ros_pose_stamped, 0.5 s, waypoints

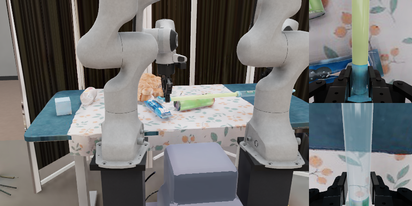R 405 -377 99, -6 26 -96, -98 -20 0, 25. L 309 90 97, -3 -3 -100, -98 -20 4, 18. Camera -906 119 458, 95 2 -30, 2 -100 -1
right_pose: {position: {x: 0.4049, y: -0.3770, z: 0.0994}, orientation: {x: -0.766, y: 0.629, z: 0.104, w: 0.083}}
right_gripper: {position: 0.0254}
left_pose: {position: {x: 0.3090, y: 0.0896, z: 0.0967}, orientation: {x: 0.776, y: -0.630, z: -0.003, w: 0.021}}
left_gripper: {position: 0.0179}

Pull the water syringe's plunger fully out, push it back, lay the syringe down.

right_pose: {position: {x: 0.4049, y: -0.3787, z: 0.0994}, orientation: {x: -0.765, y: 0.631, z: 0.100, w: 0.082}}
right_gripper: {position: 0.0000}
left_pose: {position: {x: 0.3250, y: 0.0160, z: 0.0992}, orientation: {x: 0.774, y: -0.634, z: -0.001, w: 0.004}}
left_gripper: {position: 0.0000}
